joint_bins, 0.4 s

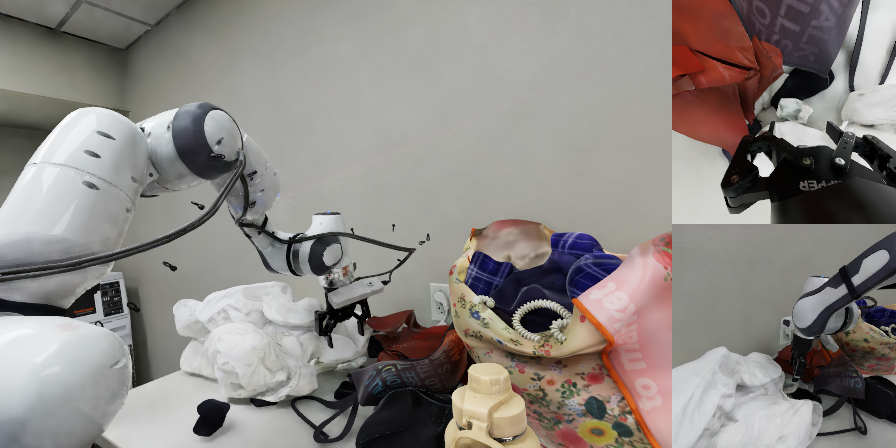R joints 21 31 -10 -101 12 143 -61, 699 149 110, 20 8 -98, -88 46 -14, 88. Camera -60 -444 427, 79 62 -1, 61 -78 -8

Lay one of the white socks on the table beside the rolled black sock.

136 129 122 117 128 152 149 255
